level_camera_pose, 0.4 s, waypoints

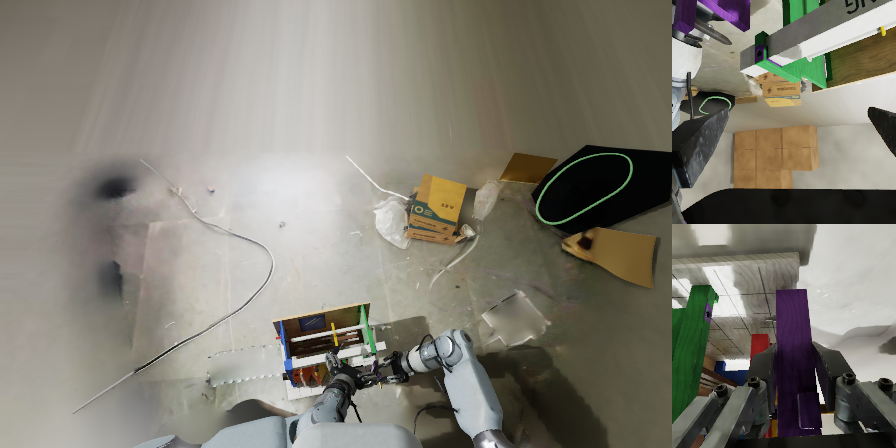R 96 1486 309, -70 70 -11, 18 2 -98, 27. L 45 1249 322, 34 59 73, -90 -3 44, 101. Camera 1564, -1 87 50, 100 2 0
R524871327430570489518502402027 L511812331534559573410497544101

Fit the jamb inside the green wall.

R524873328430570487519501402000
